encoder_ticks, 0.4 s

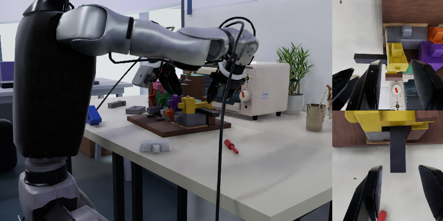R joints -81 -42 53 40 18 20 76, 369 -87 100, 6 58 -81, 99 -11 0, 40. L joints -98 38 -80 -14 27 -5 -80, 293 -5 115, 50 -2 -87, 6 100 1, 33. Camera -232 -733 236, 55 81 -19, 83 -56 0
1130,1570,2653,2503,2253,2279,2912,40,929,2476,1141,1888,2354,1987,1132,33

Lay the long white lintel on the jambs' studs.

1116,1554,2700,2497,2302,2275,2892,41,897,2485,1104,1885,2328,2007,1159,33
